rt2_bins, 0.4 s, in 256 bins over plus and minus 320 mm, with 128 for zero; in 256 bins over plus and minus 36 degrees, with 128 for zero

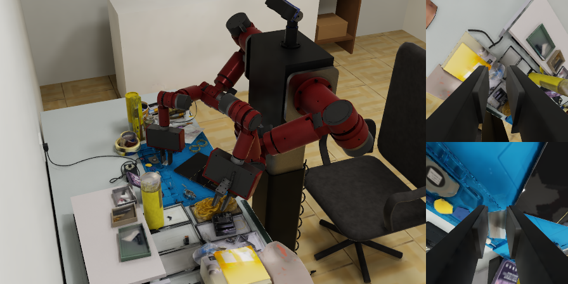R 437 -152 51, 2 9 -100, -76 64 4, 19. L 429 434 300, 34 2 -94, 63 -75 21, 19. Camera 834 1470 1276, -29 -77 -56, -94 35 0

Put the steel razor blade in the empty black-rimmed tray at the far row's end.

0 114 171 143 213 73 212 204 128 128 128 128 128 128 195
